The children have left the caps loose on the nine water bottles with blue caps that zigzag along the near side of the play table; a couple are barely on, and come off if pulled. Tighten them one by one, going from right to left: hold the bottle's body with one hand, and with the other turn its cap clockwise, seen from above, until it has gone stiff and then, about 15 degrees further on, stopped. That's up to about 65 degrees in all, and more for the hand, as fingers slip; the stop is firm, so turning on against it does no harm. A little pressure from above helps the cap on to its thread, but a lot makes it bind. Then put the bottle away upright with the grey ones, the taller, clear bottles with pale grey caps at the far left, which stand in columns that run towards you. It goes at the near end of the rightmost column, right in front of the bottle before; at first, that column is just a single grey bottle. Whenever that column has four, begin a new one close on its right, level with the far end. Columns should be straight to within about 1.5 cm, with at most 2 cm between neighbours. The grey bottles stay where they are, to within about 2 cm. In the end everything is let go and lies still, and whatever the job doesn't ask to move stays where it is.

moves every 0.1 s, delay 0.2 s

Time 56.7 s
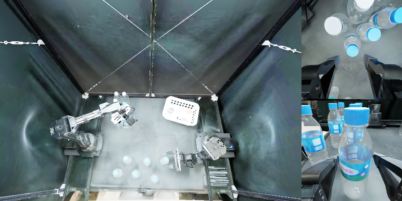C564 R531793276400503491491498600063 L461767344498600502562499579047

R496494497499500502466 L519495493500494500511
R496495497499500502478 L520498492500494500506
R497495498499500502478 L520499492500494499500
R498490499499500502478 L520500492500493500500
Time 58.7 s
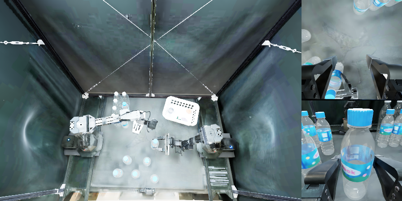C564 R512788307400502505505499600051 L490766329498600501524500597057

R483497522 L520498491500494499500
R486497516499501501490 L520498491500494499500
R488496514499501501490 L520497491500493499500
R491496511 L520499492500493499500
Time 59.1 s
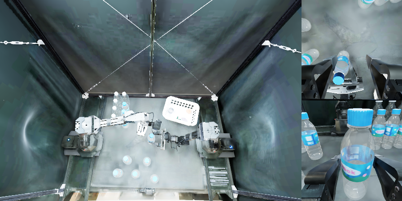C564 R506788315400502508508500600051 L497766326498600501516500599057

R492496509500501502490 L519500492500494498500
R492496508 L517502493500495498500
R492495507 L514503494500496498500
R494495505 L510502497
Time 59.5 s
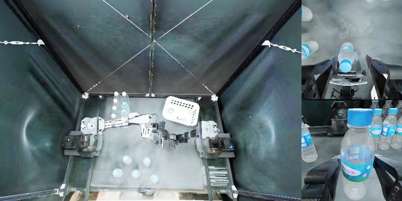C564 R504789319400502510510500600051 L502767323498600500508500600057

R495495505500501501490 L508501498500498499500
R494495506 L508502499
R495495505 L506501499
R496495504 L505502499500499498500
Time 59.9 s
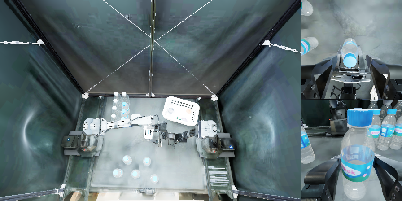C564 R502789320401503510510500599051 L504769322498600500505500600057

R497494502 L505502499
R498494501 L504504499
R498494500 L502506500
R498494501 L500506500
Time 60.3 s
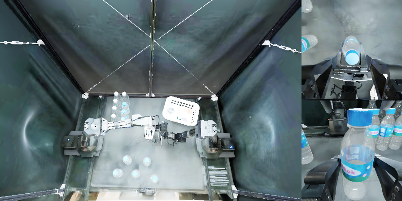C564 R502789321401503511511499599051 L506770321500600500505500600057

R498495501 L500503500
R498495501
R499497500
R500497500
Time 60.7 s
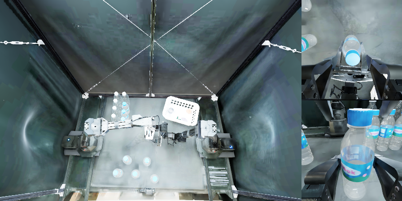C564 R501788321401502511511500599051 L506772321500600500505500600057

R500498500
R500498500
hold
R500498500
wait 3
L498499502500499500490
L497498503500499500490
L497498504500499500495
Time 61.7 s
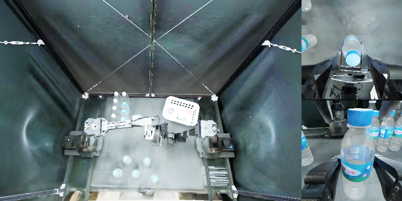C564 R501788321401501511511500599051 L506772321499600500504500600053

L498497502
L499496502500500499468
L499495502500500499468
L499495503500500499481
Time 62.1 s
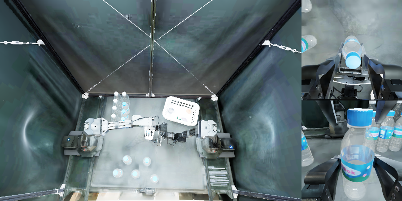C564 R501788321401501511511500599051 L505773321499600500504500600035

L499495502500500499489
L500496502500500499489
L500498502500500499489
L500498503500519499490
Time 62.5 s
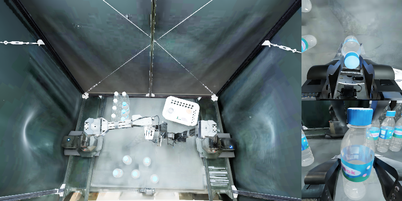C564 R501787321401501510510500599051 L505772322499600500504500600028

L500499502500538500490
L500499502500548500490
L500499502500549500490
L501498502500550499490
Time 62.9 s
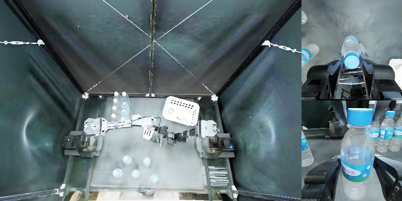C564 R501787321401501511511500599051 L506772322499600500542501591028

L500499501500550499490
R500501498 L500499500500551500490
R500501497 L500499499500552500490
R500502497 L500499499500534500490
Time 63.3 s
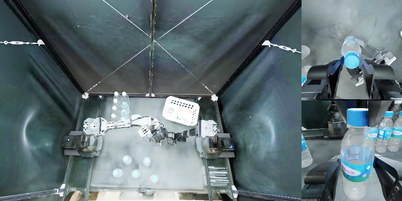C564 R501787322401501512512500599051 L507772322500600500587500549028

R499501496 L499499498500515500490
R500501497500499500514 L499499499500505500490
R500502497500499500513 L499499499500504500490
R500502498500500500511
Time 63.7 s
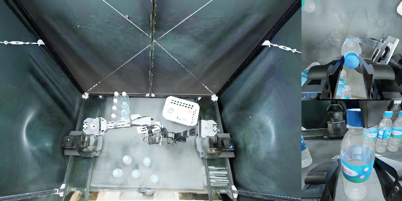C564 R501787322401501512512500599052 L507772322500600500597500523028

R500502501 L500498499
R500502502 L500498499
R501503502
R501503502
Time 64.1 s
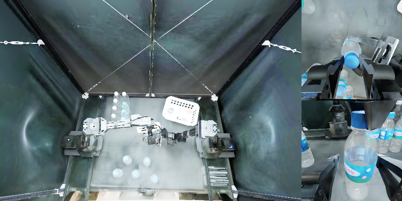C564 R501787321401500511511500599062 L507772322500600500598500521028

R500502501 L500498500
R500502501
R500502501
hold
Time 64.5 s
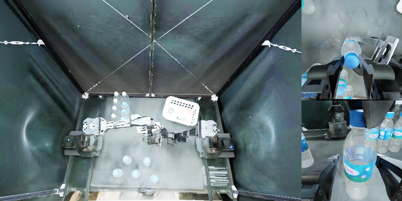C564 R501787321401500511511500599062 L507772322500600500598500520028

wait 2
R506501501 L495500501500499501490
R511501502 L490500503500498501490
R521502498500501500500 L483500511500496500490
R528501495 L479501519500494500490
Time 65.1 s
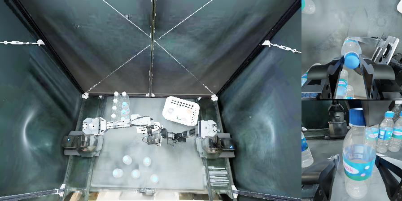C564 R502788321401501511511500599062 L505772322499600500598501520028

R530499486500500500500 L480500531500492499490
R530498478500497500500 L481501538501491500490
R527499469500494500500 L485501540501490500490
R525500467500493500500 L487502541501489500490
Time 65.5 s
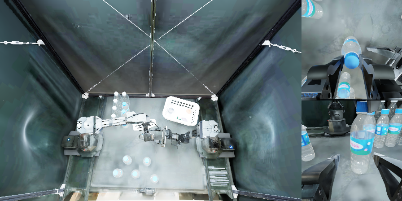C564 R511788318401501511511500599062 L498771330500600500596500528028

R521500464500491500500 L489503541500489500490
R519500462500490500500 L490502542500489500490
R516501461500489500500 L490503543500488500490
R515501460500488500500 L491503542501488500490
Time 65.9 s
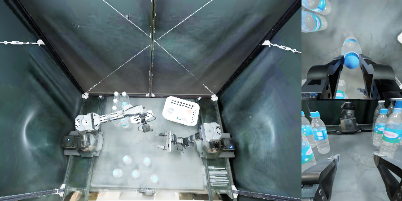C564 R518789306400501502502500600062 L494771344500600501592500540028

R514503460500487500500 L492503543501488500490
R513503459500487500500 L493503544500487500490
R512505459499487499500 L492505543500487500490
R511506459500487498500 L491505543500487500490
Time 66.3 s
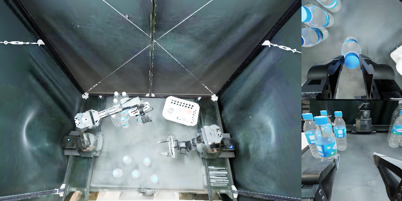C564 R522788293401499487487499599062 L490770358501600502586498551028

R510507459500487498500 L489505542500487500490
R510507459500487498500 L488506543500487500490
R508506459500487498500 L487506542500488500490
R506505458499488498500 L485506542500488500490
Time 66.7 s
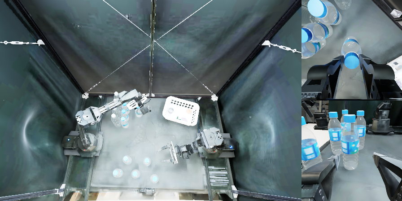C564 R525789279404500472472499596062 L485770372501600502578497563028

R504504461499489499500 L485505540500490500490
R504504464499490499500 L486505537500491500490
R502504477499494499500 L491505526500494500490
R502503481499495499500 L493506521500496500490
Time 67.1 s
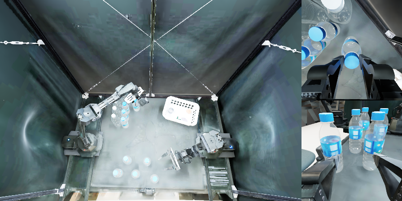C564 R527790266409500460460499591062 L478771384502600503569497572028

R501503482499496499500 L494505520500497500490
R501502486500497499500 L497506516
R501502487500497499500 L496508515499497500490
R501502489 L497511514
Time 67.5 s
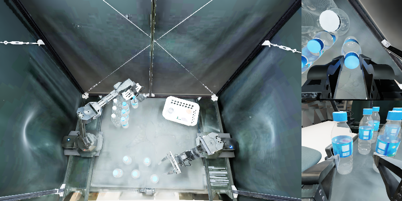C564 R527791260411500455455499589062 L475771390502600504567496575028

R501502490 L499511511
R502502491499498499500 L500512509
R501502492 L501512507
R501502494 L501512505
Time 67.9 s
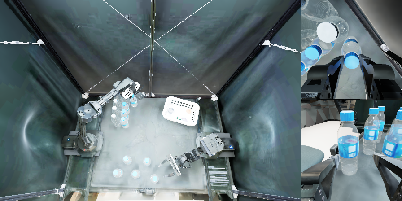C564 R527791257412500453453500588062 L474772393502600504566496575028

R501502492500498499500 L499515505499498501490
R501502491 L499517504
R501501491500498499500 L499518504
R501502490 L498518504
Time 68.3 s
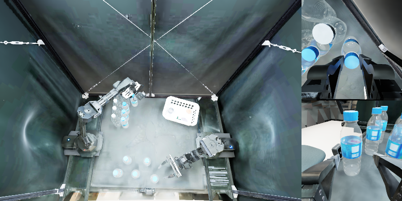C564 R527791255412501452452500588062 L475773393503600504566495575028

R501501494 L498515503
R501501496 L498513502
R501501498 L499511502
L499510503
